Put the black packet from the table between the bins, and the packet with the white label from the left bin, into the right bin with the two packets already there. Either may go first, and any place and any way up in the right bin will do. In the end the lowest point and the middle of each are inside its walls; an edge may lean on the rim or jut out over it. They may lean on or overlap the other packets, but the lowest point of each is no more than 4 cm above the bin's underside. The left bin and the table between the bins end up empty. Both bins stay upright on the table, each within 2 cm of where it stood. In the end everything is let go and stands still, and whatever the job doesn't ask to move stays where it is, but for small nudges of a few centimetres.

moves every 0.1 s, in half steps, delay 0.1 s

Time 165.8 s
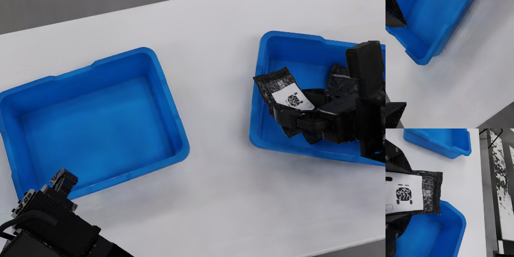C572 R544740340448572546584532544062e592689235 L436731286464591520448498415103e405651211

R549546564482520478490
R520576529480506469490
R501594506479496465490
R493584496485494474490
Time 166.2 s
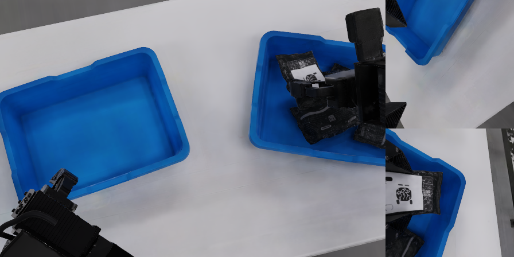C572 R553751351468585541593520530062e587682250 L436731286464591520448498415103e405651211

R495570495491496484490
R501550494496498491490
R497532493e504492509
R499516496498500498527e513492507
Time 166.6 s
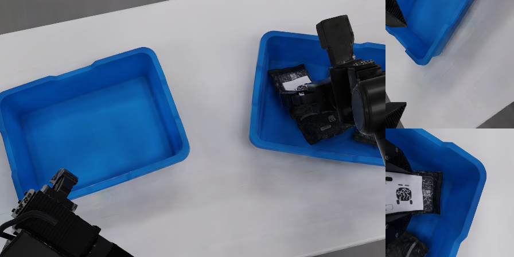C572 R552763351476590536594513532062e582678256 L436731286464591520448498415103e405651211

R509508496499500496527
R505506497498500498524
R503504497498500500511
R501504496
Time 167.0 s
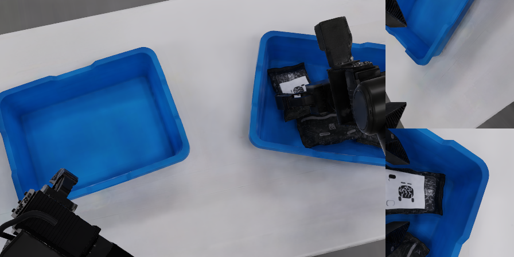C572 R552764351477590536594512532087e584677257 L436731286464591520448498415103e405651211

R501504496
R501504496
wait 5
R500486500503500505500
R500472500505502507500
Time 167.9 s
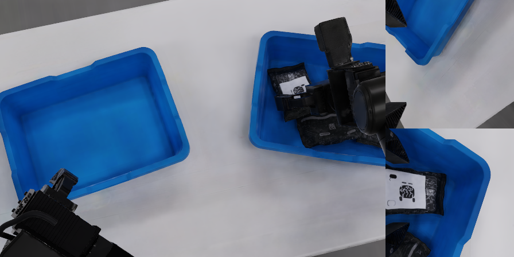C572 R552764351476590536594512532089e584677256 L436731286464591520448498415103e405651211

R502438502509504516500
R499410504513504525500
R507400508516506528500
R505402505516506530500
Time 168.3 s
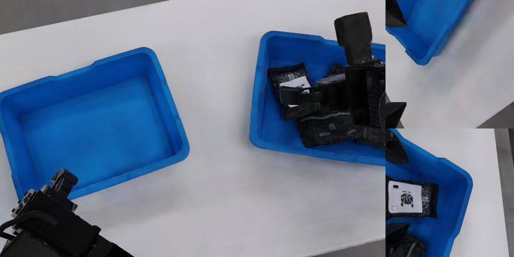C572 R551751350465584542592523531089e590681251 L436731286464591520448498415103e405651211

R503428503512504521500e536508475
R507452504508504512500e530500486
R506478501
R504492501
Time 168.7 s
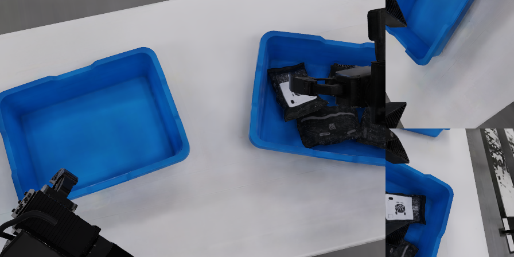C572 R551738351455575548589534531089e596683246 L436731286464591520448498415103e405651211

R504498501
R503498503
R503498503
hold
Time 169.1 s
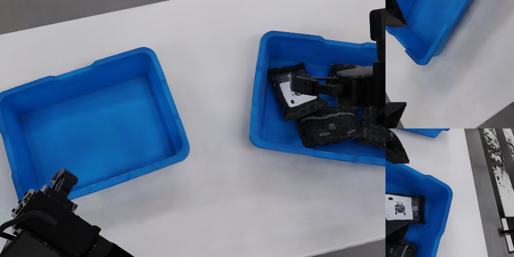C572 R551738350455575548589534531089e596683245 L436731286464591520448498415103e405651211

hold
hold
hold
hold
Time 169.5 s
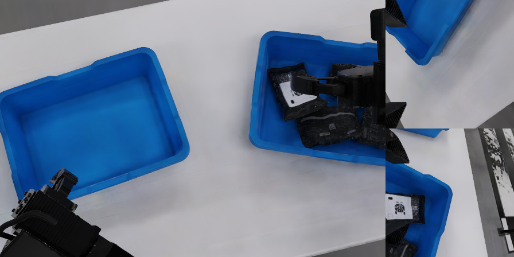C572 R552738351455575548589534530089e596683245 L436731286464591520448498415103e405651211

hold
hold
hold
hold
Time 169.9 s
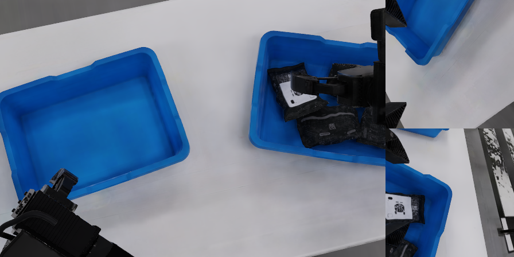C572 R552738351455575548589534530089e596683245 L436731286464591520448498415103e405651211

done
